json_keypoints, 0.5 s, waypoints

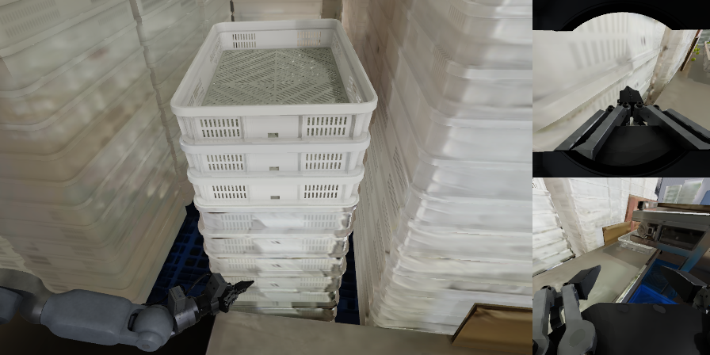R 416 -341 308, 93 25 -28, 26 -96 2, 98. L 550 312 141, 91 37 -19, 37 -93 1, 0. Camera 514 -258 997, 13 76 -63, 98 -20 -4
{"right": {"points": [304.3, -371.1, 341.2, 400.0, -284.3, 306.4, 431.3, -398.5, 308.9]}, "left": {"points": [440.2, 268.1, 164.0, 553.3, 302.7, 141.2, 545.8, 321.2, 141.0]}}

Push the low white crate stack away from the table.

{"left": {"points": [434.2, 332.5, 168.8, 547.7, 366.1, 147.0, 540.2, 385.2, 147.0]}}
